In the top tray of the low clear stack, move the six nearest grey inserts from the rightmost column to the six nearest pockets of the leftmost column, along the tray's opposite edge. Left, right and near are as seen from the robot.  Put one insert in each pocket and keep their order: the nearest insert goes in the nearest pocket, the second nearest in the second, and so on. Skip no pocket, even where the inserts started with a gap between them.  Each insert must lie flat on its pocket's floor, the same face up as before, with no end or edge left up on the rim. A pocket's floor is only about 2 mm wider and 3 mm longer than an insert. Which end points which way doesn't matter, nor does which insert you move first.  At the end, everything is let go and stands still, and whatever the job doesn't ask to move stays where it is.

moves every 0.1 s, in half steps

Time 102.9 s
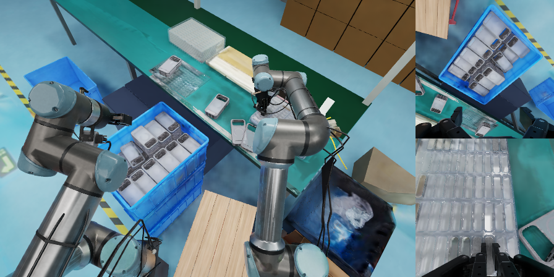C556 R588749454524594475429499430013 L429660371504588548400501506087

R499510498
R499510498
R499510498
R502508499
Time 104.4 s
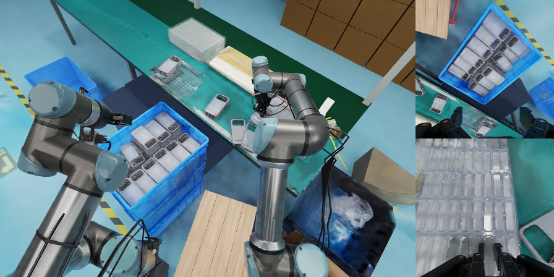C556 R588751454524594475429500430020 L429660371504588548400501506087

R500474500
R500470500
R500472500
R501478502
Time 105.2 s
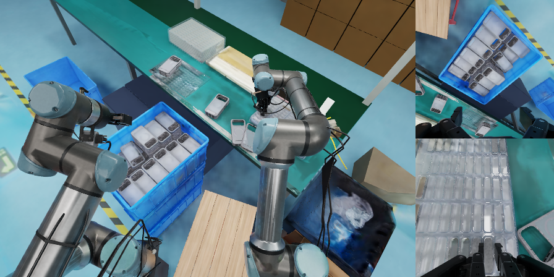C556 R588748454524594475429499430020 L429660371504588548400501506087

R500494500
R500496500
hold
hold
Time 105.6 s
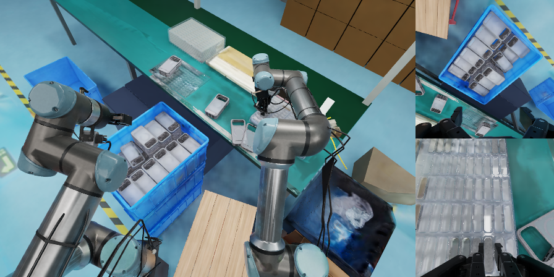C556 R588747454524594475429500430020 L429660371504588548400501506087

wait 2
R509500495
R533500480
R570498457
R608496427
R643496392
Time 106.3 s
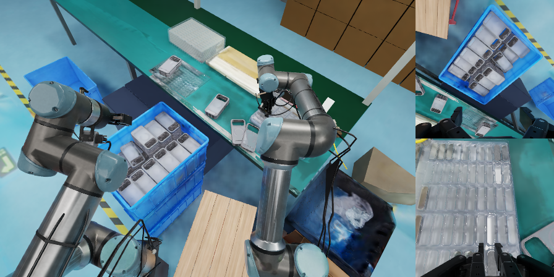C556 R595747450524594475429499430020 L429660371504588548400501506087

R665498358
R673500325
R667506302
R624506342
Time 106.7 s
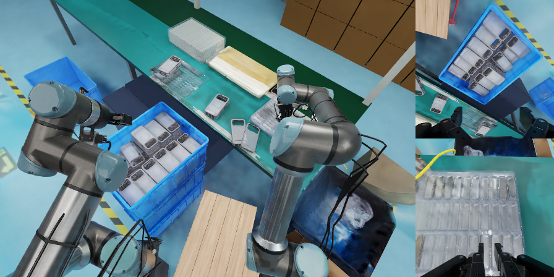C556 R613747434524594475429499430020 L429660371504588548400501506087

R607510337
R590512343
R576512352
R559510376
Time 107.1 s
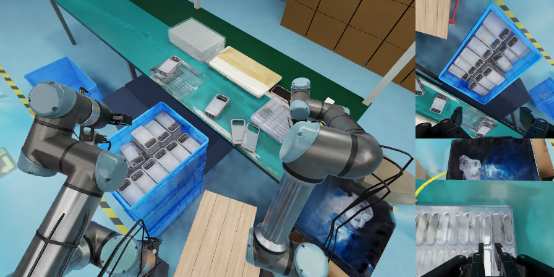C556 R627748412524594475429499430020 L429660371504588548400501506087

R538508413
R523506448
R512504473
R504502488
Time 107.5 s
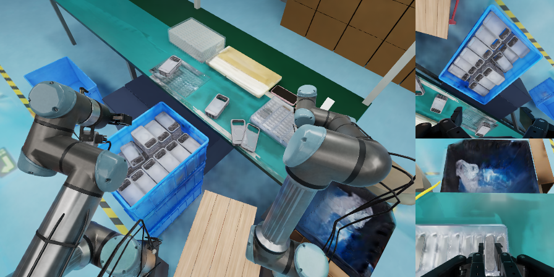C556 R630749404524594475429499430020 L429660371504588548400501506087

R503502495
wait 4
R500502500
R500504500
R500506500
R500508500
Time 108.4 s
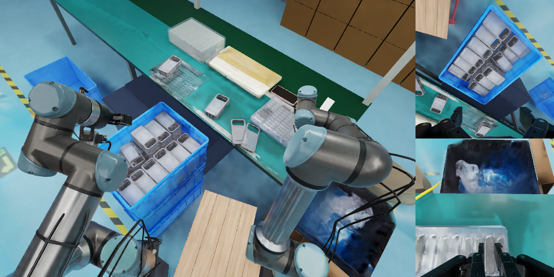C556 R631749403524594476429500430020 L429660371504588548400501506087

R500510500
R500512500
R500512500
R500512500
